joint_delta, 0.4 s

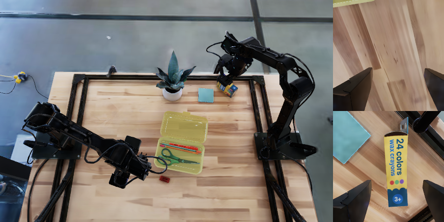R joints -61 107 80 -63 0 -13, 299 -294 107, 0 0 -100, 66 -75 0, 54. L joints -23 100 75 -66 -9 -6, -101 165 121, 13 -4 -99, -94 31 -14, 55. Camera -301 26 1046, 42 -1 -91, 0 -100 1

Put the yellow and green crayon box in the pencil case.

R499519463556500461501 L500499500500500500499
